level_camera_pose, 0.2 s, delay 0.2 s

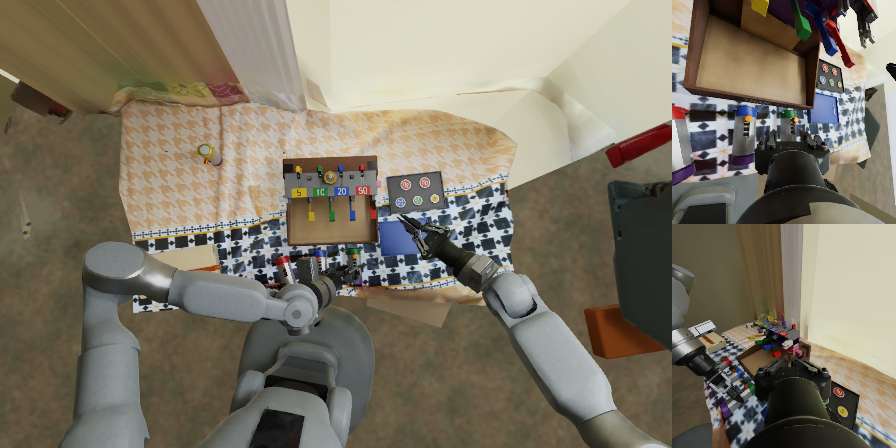R 159 904 111, -69 38 62, 68 4 73, 7. L 51 1059 -6, 46 84 29, 87 -50 5, 53. Camera 1082, 0 99 11, 100 0 0
R540726278431538562568504573007 L513765248546584529587450505053

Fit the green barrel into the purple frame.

R532737266439564547576530557054 L507757248547583531587450501030
